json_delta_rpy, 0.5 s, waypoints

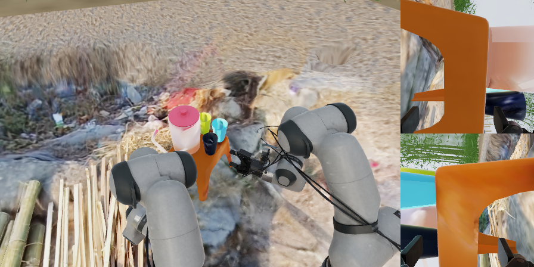R 627 -156 291, 77 64 -2, 4 -7 -100, 89. L 613 96 276, 61 -79 6, -4 4 100, 89. Camera -160 292 1233, 70 -26 -66, -35 -94 0

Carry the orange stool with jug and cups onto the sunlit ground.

{"right": {"position": {"x": 4.3, "y": -2.8, "z": 7.5}, "rotation": {"roll": 0.6, "pitch": -1.4, "yaw": -0.5}, "grip": 1.00}, "left": {"position": {"x": 6.8, "y": 0.3, "z": 7.5}, "rotation": {"roll": -1.1, "pitch": -1.4, "yaw": 0.5}}}
